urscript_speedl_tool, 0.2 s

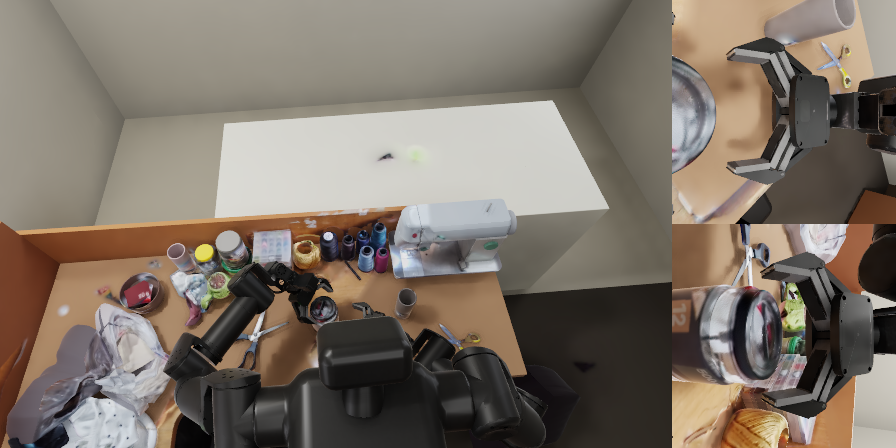R -10 1232 405, -87 25 42, 43 0 90, 107. L -58 1196 426, 69 64 -33, -44 1 -90, 107. Camera 1325, -2 85 53, 100 2 0

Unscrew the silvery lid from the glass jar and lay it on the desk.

speedl(in_tool([-0.057, -0.005, 0.086, 0.00, 0.00, 0.00]), a=5) # right
rq_move(0) # right
speedl(in_tool([-0.003, -0.001, 0.002, 0.00, 0.00, 0.00]), a=5) # left
rq_move(0) # left
